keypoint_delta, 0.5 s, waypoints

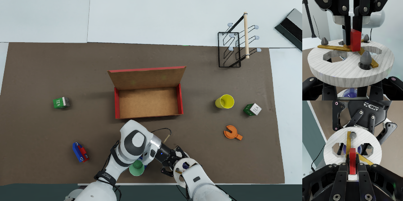R 175 669 -215, 1 100 0, 30 0 95, 13. L 174 734 -216, 79 11 -60, -60 0 -80, 53. Camera 882, 2 99 15, 100 -2 0

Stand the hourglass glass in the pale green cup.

R500500498519500515478500487 L499501498523502532474502467
